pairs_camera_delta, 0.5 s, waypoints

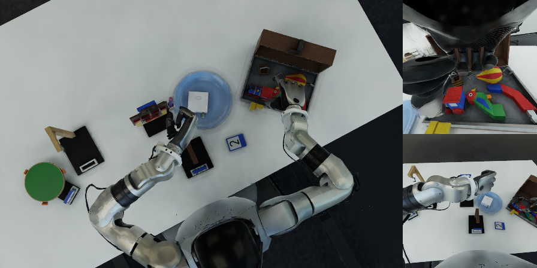R 207 -118 1274, -47 -10 88, -30 95 -6, 61, tips -12 -54 139, -12 -130 135, 5 -76 88, 19 -80 86, 30 -85 75. L -65 -57 1126, -44 -72 53, 89 -43 14, 22, tips -1 79 134, -4 114 134, 7 79 84, 22 81 85, 36 82 77. Camera 1339, 0 -7 -100

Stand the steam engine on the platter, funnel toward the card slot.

R: position x=-15 y=-3 z=+27 rotation rx=+0.1 ry=+0.0 rz=+0.0 grip=-2 thumb thumb_x=+0 thumb_y=+0 thumb_z=+0 index index_x=+0 index_y=+0 index_z=+0 middle middle_x=+0 middle_y=+0 middle_z=+0 little little_x=+0 little_y=+0 little_z=+0 | L: position x=+0 y=+0 z=+0 grip=+3 index index_x=+0 index_y=+0 index_z=+0 little little_x=+0 little_y=+0 little_z=+0
